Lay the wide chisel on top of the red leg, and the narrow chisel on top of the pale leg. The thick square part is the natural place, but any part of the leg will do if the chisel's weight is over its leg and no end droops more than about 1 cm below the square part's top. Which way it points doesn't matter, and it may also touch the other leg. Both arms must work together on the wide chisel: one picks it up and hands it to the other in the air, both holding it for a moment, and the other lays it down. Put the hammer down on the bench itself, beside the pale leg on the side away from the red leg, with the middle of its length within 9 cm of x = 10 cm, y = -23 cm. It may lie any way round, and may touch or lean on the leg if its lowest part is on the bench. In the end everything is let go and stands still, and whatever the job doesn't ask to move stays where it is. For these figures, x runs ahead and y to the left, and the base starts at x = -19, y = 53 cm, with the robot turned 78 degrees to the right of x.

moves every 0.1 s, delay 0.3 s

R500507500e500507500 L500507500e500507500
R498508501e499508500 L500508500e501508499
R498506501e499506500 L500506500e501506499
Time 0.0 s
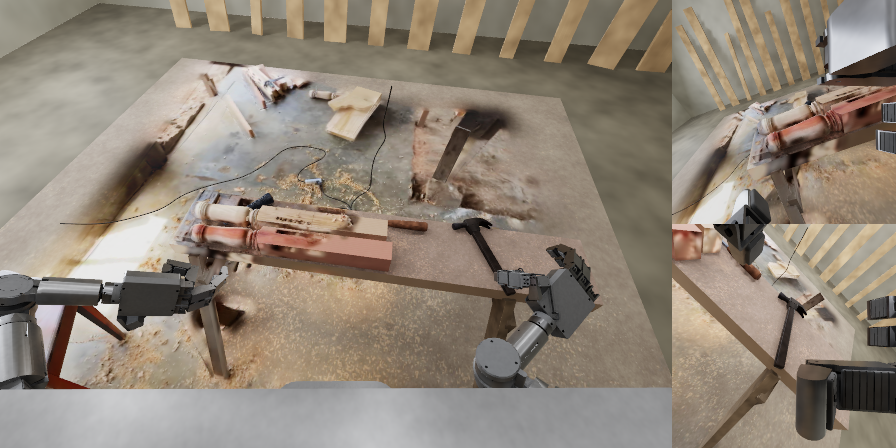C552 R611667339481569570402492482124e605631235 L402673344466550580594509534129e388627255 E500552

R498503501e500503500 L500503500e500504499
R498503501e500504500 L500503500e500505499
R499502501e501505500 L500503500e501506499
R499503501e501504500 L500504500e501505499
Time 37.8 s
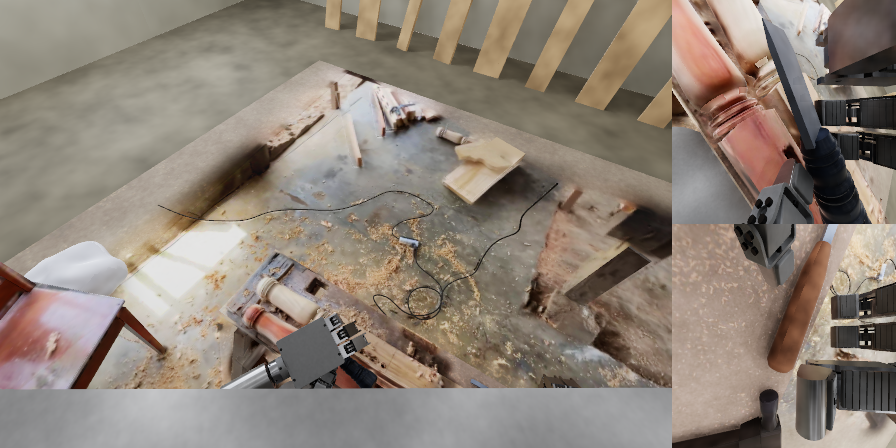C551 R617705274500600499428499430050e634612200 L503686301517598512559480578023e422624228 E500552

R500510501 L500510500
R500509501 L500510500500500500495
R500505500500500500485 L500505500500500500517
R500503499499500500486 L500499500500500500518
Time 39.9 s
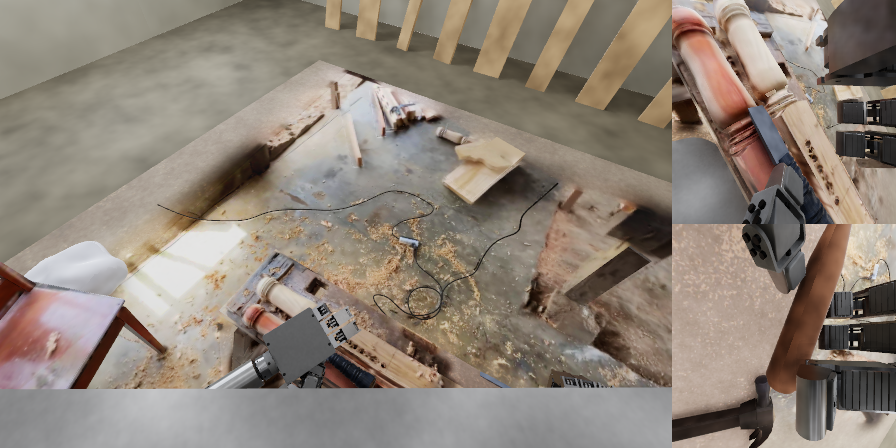C551 R615691275500600500428500431026e638607196 L494674306514599510550484585049e418623216 E500552

R449495510505499501490 L449481521488484501500e471503499
R448497510504499501490 L462486516492489502500e476503503
R449497509504499500490 L475491511495493502500
R449496510505500500490e451511498 L487496506498497502500
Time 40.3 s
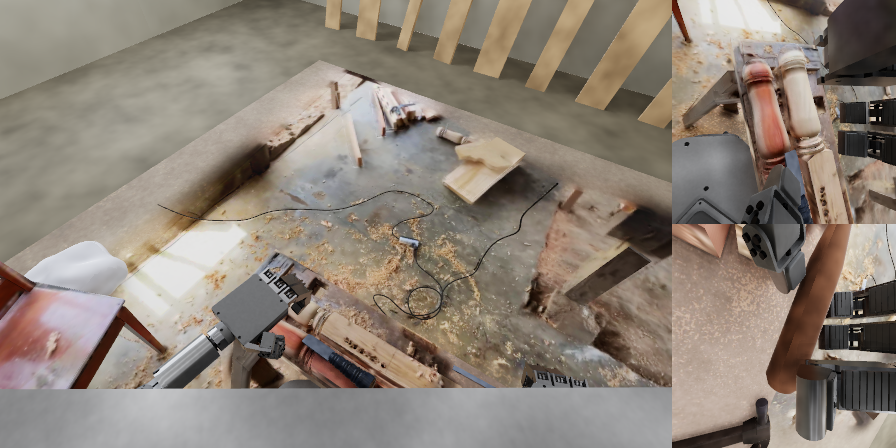C551 R597685277500600505429503429026e629611195 L471665315515599491526505596055e407623210 E500552

R450496509504500500490e449507498 L495499502
R461497507503499500490 L499501500
R472498506
R486499503e483500499
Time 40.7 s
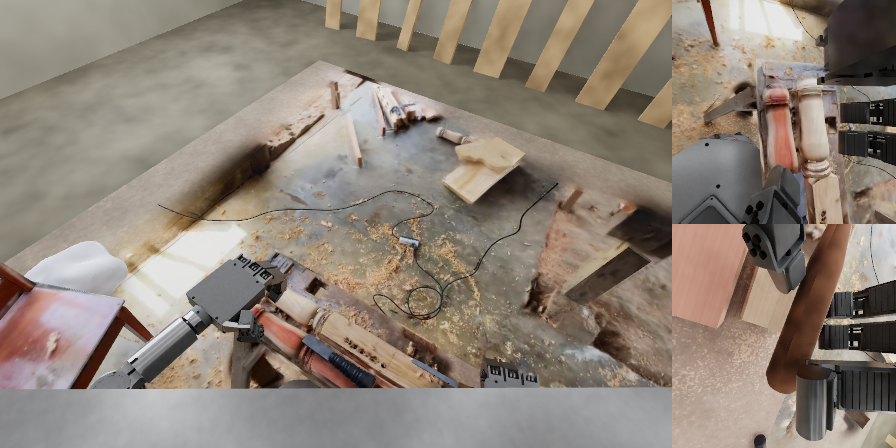C551 R575684280500599511430508429026e611617195 L461662318513598486517512598055e399624212 E500552

R497499501e491498496
hold
hold
hold
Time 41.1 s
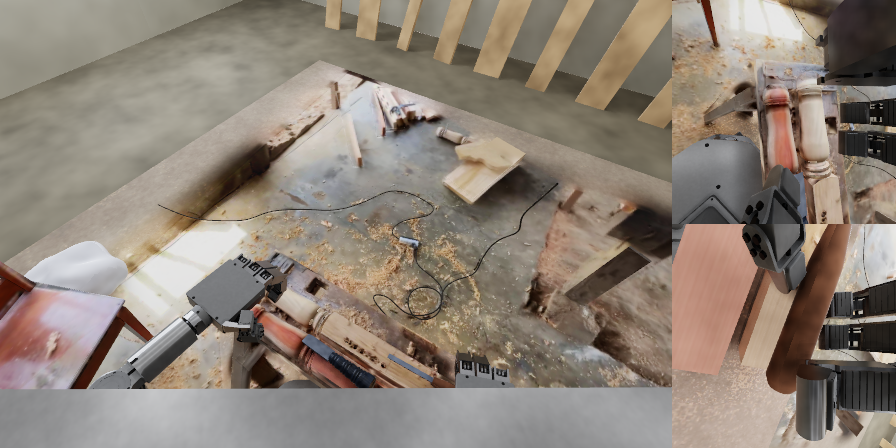C551 R565684282500599513431509428026e601619196 L461662318513598486517512598055e399624212 E500552

hold
R502509501
R504517500501501500490
R504517500
R502514501
R501513501e490501502
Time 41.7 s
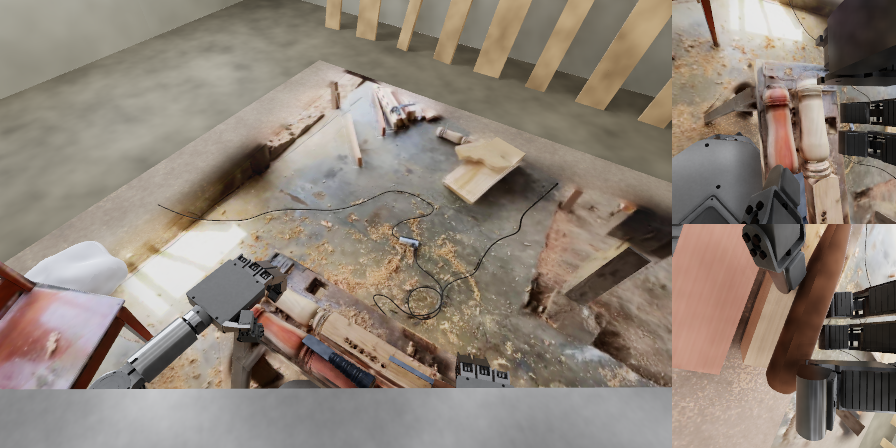C551 R565686282500599513431509428026e600619196 L461662318513598486517512598055e399624212 E500552

R501512500e490500501
R500505500500501500514
R500500500500501500511
R500498500500500500527
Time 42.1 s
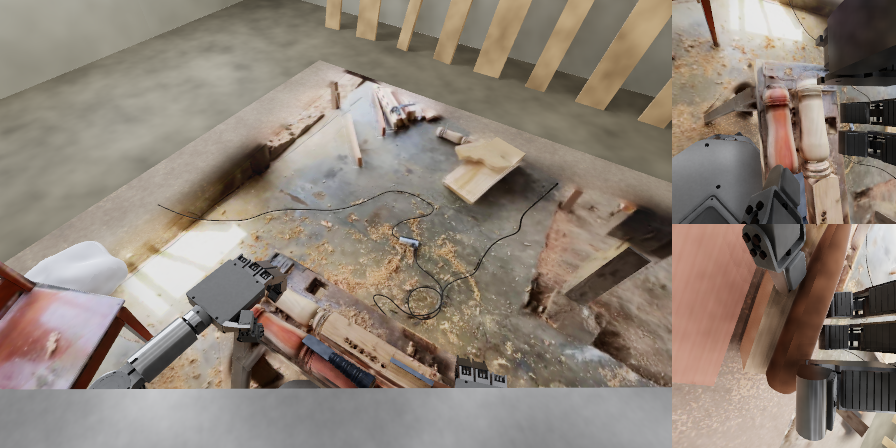C551 R567692282500599514430510429026e598620198 L461662318513598486517512598055e399624212 E500552

R500497500500500500516
R500498500500500500508
hold
hold
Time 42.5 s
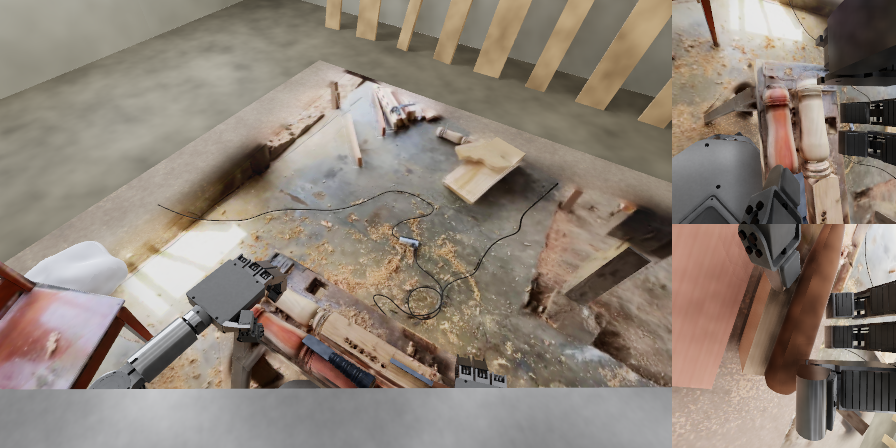C551 R567692282500599514429510430038e596620199 L461662318513598486517512598055e399624212 E500552

hold
R500491500
R500482500
R505477497499502501505
R511474494499505501505
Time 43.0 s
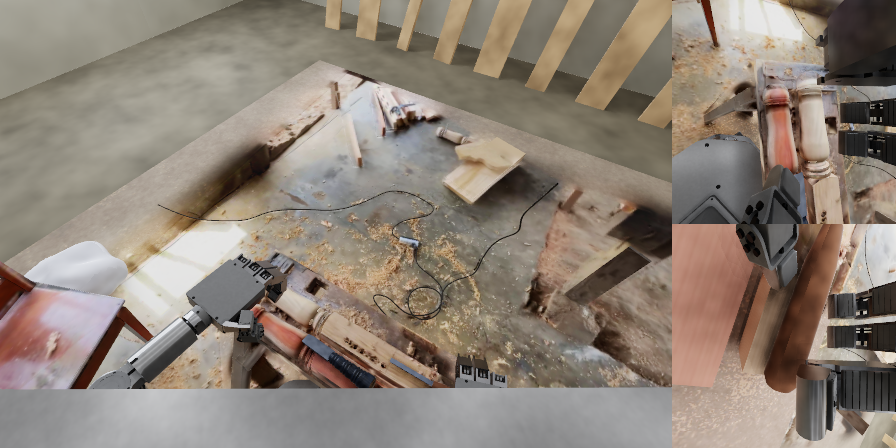C551 R567690282501599514429510430042e597619197 L461662318513598486517512598055e399624212 E500552

R527484486498513501500
R540495480498519501500
R549498476497524501500
R554499473497527502500
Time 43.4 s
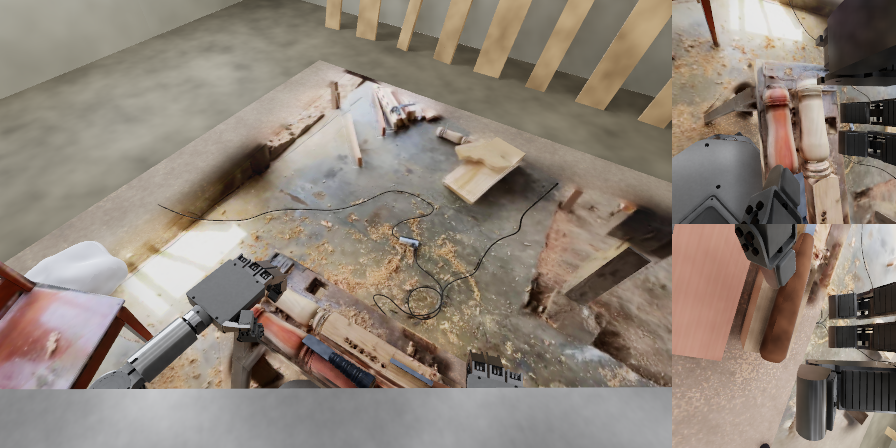C551 R571682281500599513425509434046e598615191 L461662318513598486517512598055e399624212 E500552

R554499473497527502500
R555499472496528502500
R555499472497528502500e501498498
R555499472497528502500e505502502
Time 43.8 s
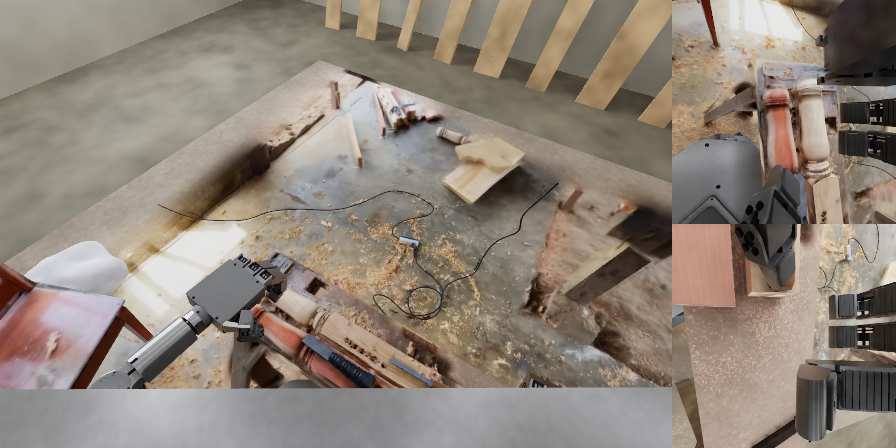C551 R592680271502600509407505465046e595611186 L461662318513598486517512598055e399624212 E500552

R556500474497526502500
R555501474497525502500
R549506476498519502500
R542511479499513501500
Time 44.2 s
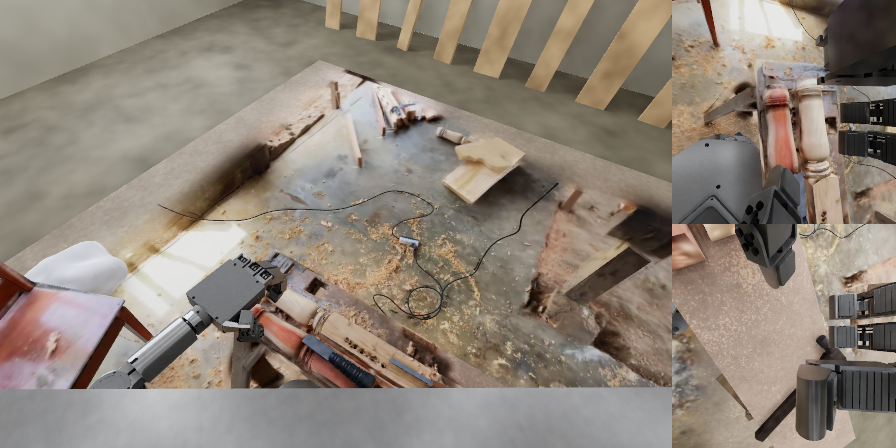C551 R616680259502600502400502505046e594609185 L461662318513598486517512598055e399624212 E500552

R538516481499507501500
R536519483500503500500e528501501
R535520483e529500502
R534522484
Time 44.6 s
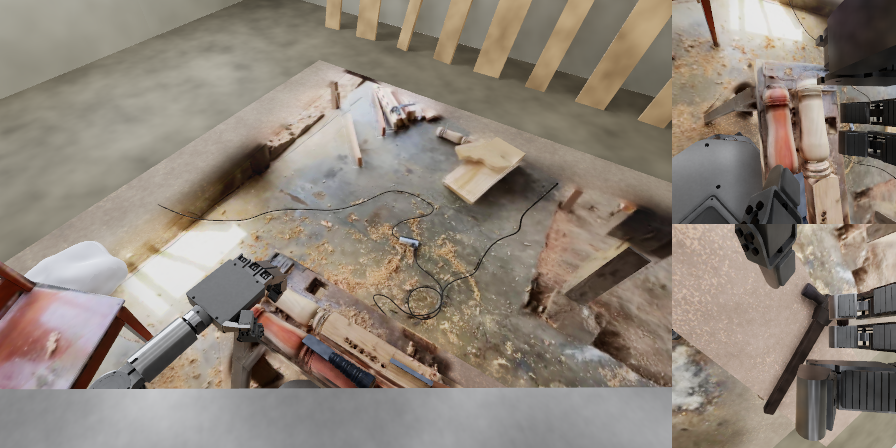C551 R636683249500600499405500531046e597609185 L461662318513598486517512598055e399624212 E500552

R526518487
R519513491
R510506495
R502502499
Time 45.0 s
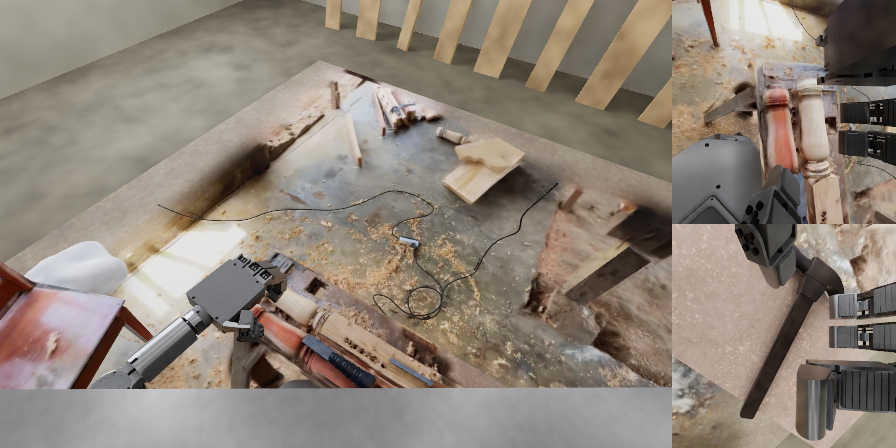C551 R651691242500600500405501533046e607609186 L461662318513598486517512598055e399624212 E500552

hold
hold
R500508497
R499516495500499500500
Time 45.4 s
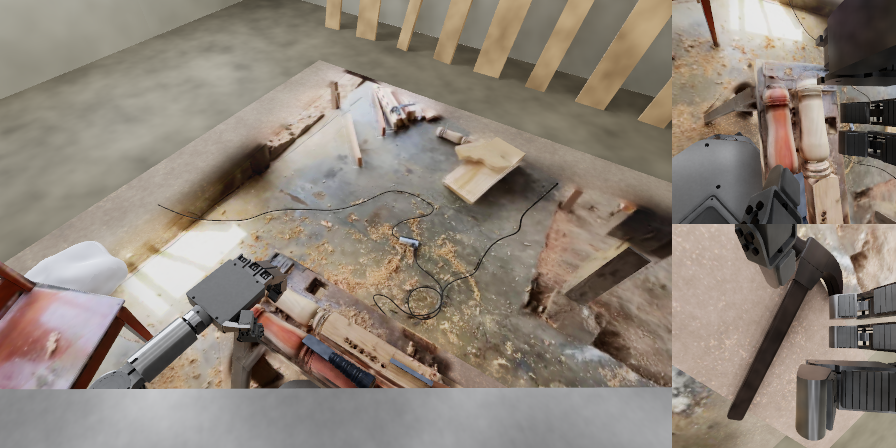C551 R654694240500600499405501532046e610609186 L461662318513598486517512598055e399624212 E500552

R499522496
R499526497499498500500
R499522499
R500515500
R500513500
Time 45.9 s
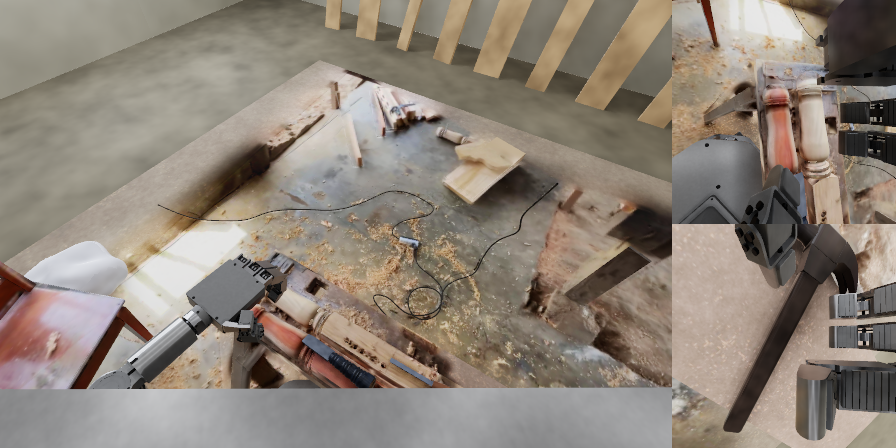C551 R654702239501600499405501530046e609612190 L461662318513598486517512598055e399624212 E500552

R499513500
R499511500500500500493
R500509500500500500493
R500506500500500500485
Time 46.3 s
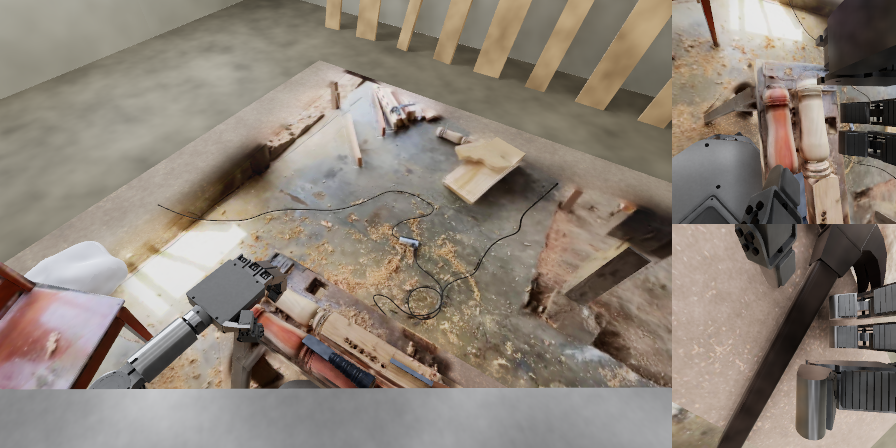C551 R654708239501600499405501530046e609615193 L461662318513598486517512598055e399624212 E500552

R500503501500500500489
R500501501500500501483
R500500500500500501483
hold
